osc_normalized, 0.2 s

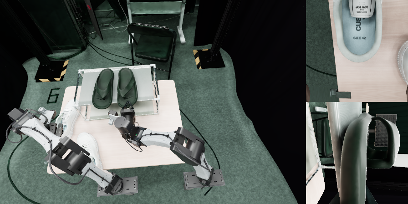R 377 146 209, 99 0 -13, 13 0 99, 14. L 269 550 169, 26 11 -96, -4 -99 -12, 98. Camera -89 42 995, 51 -3 -86, -8 -100 -1

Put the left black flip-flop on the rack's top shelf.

[0.003, -0.004, -0.007, -0.010, -0.005, -0.002, -0.11, -0.003, 0.030, -0.070, -0.026, 0.022, 0.006, -1.00]
